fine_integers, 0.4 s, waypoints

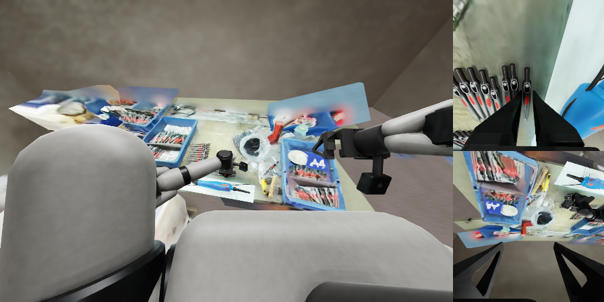R 320 -244 358, 56 3 -83, -1 100 2, 89. L 459 60 12, 0 0 -100, -99 11 0, 19. Base. Camera 63 60 621, 69 0 -72, 0 -100 0
32009,-24437,35812,-61,25505,335,8908,45916,5977,1211,-20985,23363,68,1862,0,0,0

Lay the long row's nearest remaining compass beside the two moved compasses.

32009,-24436,35811,-62,25505,335,8908,46356,5502,6958,-20936,23376,-166,1880,0,0,-5
